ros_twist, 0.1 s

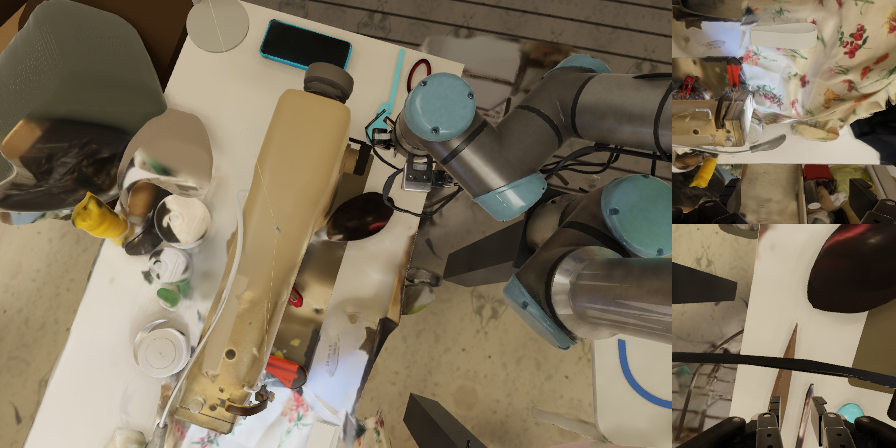R 321 -302 45, 3 -19 -98, 98 22 -1, 29. L 367 296 439, 49 -2 -87, 0 100 -2, 88. Camera 358 5 841, 5 -17 -98, -95 -30 0

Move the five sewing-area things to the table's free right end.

right_twist: {linear: {x: -0.039, y: 0.033, z: 0.032}, angular: {x: -0.40, y: -0.04, z: 0.34}}
right_gripper: {position: 0.049}
left_twist: {linear: {x: 0.000, y: 0.000, z: 0.000}, angular: {x: 0.00, y: 0.00, z: 0.00}}
left_gripper: {position: 0.088}
